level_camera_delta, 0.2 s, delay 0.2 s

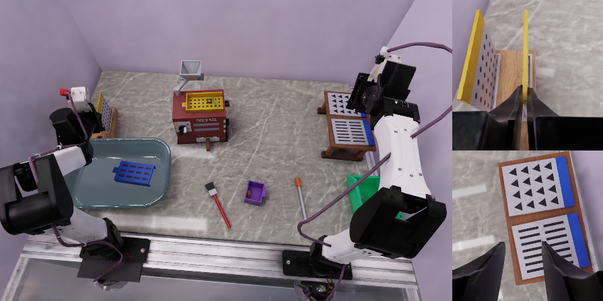R 401 597 512, 20 57 80, 97 1 -26, 39. L -442 719 550, -10 28 95, 99 0 10, 4. Camera 849, 1 87 50, 100 -1 0

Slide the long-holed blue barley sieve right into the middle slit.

R507478497504502497501 L500500500500500500496
